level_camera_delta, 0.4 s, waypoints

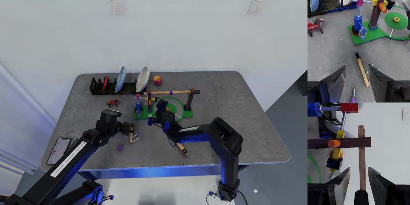R 33 662 551, -25 4 97, 5 -100 5, 31. L -153 667 400, 20 71 67, 96 -1 -27, 37. Camera 832, 1 78 63, 100 -1 0

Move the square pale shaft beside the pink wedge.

R552532420457517536501 L500500500500500500501
